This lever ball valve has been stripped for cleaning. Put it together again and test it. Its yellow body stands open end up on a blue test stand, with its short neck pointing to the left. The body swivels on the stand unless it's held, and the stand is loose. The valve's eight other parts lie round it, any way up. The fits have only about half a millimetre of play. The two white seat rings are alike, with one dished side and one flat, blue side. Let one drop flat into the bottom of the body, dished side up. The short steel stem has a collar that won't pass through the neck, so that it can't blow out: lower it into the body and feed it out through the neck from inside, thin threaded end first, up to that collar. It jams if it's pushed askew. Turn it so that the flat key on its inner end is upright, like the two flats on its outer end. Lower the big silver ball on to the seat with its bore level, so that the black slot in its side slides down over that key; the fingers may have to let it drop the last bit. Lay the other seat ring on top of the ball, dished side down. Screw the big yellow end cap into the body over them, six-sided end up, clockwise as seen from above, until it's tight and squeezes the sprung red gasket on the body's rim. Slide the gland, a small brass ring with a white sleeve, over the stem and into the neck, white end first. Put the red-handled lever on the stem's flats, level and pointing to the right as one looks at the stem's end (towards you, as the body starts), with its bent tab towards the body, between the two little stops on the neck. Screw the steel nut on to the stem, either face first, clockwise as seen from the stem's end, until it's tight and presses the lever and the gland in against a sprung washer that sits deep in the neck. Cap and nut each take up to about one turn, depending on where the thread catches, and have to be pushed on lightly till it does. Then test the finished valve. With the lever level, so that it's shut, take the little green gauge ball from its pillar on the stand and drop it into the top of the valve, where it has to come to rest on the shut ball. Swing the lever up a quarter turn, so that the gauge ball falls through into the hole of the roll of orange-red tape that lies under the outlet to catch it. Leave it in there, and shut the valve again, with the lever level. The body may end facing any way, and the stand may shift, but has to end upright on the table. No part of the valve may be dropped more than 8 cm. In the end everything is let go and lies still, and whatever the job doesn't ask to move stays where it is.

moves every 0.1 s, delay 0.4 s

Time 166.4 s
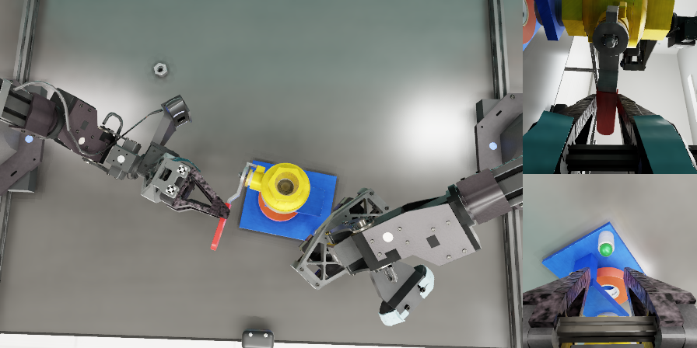C580 R526684259490599511432501427034 L490670266589507454508400500019

hold
hold
hold
hold
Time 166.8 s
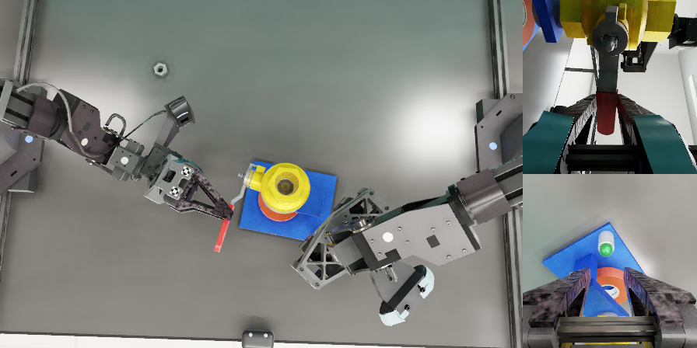C580 R526684259490599511432501427034 L492670265588508454508400499019

L501500499501501500514
L500500499501501500511
L500500500501500500508
hold
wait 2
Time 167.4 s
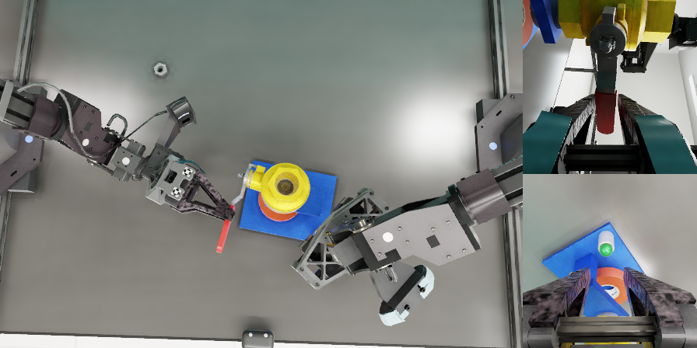C580 R526684259490599511432501427034 L492670265588508454508400499029

L493499504
L486498507
L480498510
L479496513
L481501522504495505500
L483506530509491511500
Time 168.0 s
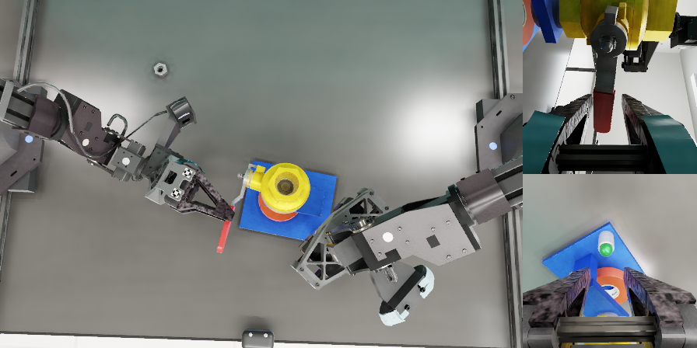C580 R526684259490599511432501427034 L490671265588508453509400498029

L483511536512488515500
L482513538512487517500
L481514540511487518500
L481515541511487518500
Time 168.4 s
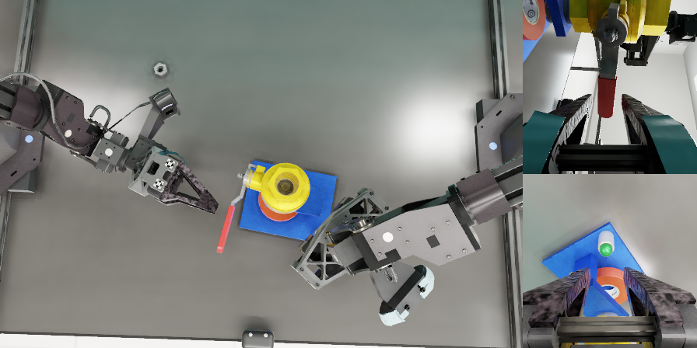C580 R526684259490599511432501427034 L485671271589515457513401494029

L481517541510487519500
L481517540509487520500
L480516540507487521519
L481516540506486521519
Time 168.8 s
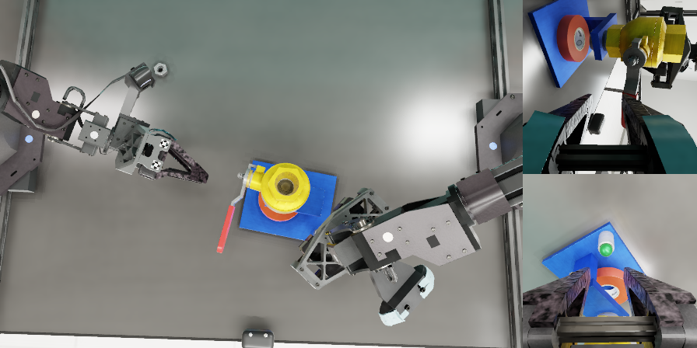C580 R526684259490599511432501427034 L480674283589537474534407483029

L483514539504486520511
L485512537503487520500
L486510536502487520500
L486510535501487520500
